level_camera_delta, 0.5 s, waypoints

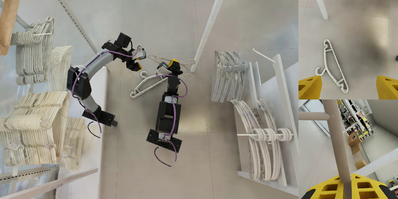R 82 925 489, 7 -1 100, 54 -84 -4, 3. L -118 959 498, 62 79 0, 11 -9 -99, 57. Camera 1543, -6 96 27, 100 6 0

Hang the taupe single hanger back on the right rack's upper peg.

R536505431482533488497 L483585522506484504501
